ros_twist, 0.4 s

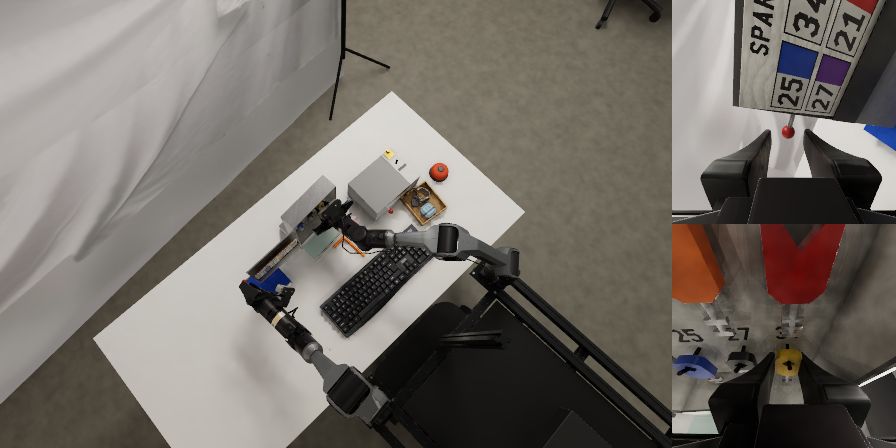R 559 -9 110, 87 0 -49, 0 -100 0, 26. L 497 341 209, 98 8 -17, -15 -22 -96, 39. Camera 189 252 1434, 21 -19 -96, -68 -73 -1

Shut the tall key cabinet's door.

right_twist: {linear: {x: 0.003, y: 0.000, z: -0.001}, angular: {x: 0.00, y: 0.00, z: 0.00}}
right_gripper: {position: 0.041}
left_twist: {linear: {x: 0.024, y: 0.001, z: -0.005}, angular: {x: 0.00, y: 0.00, z: 0.00}}
left_gripper: {position: 0.038}
